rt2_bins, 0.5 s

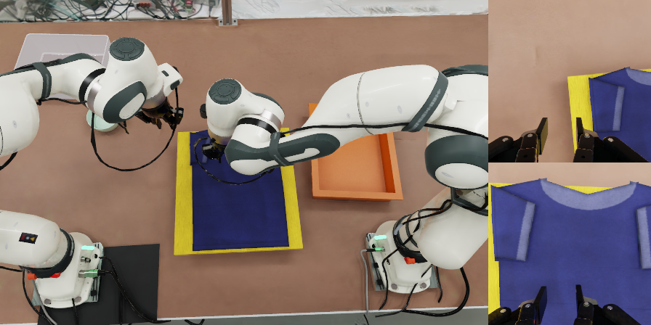R 254 21 162, 2 3 -100, 9 -100 -3, 37. L 346 200 217, 6 -2 -100, -9 -100 2, 36. Camera -159 -10 1099, 39 -2 -92, -4 -100 1

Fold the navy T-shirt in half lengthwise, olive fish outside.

0 112 180 122 127 132 119 150 142 179 150 127 131 128 151
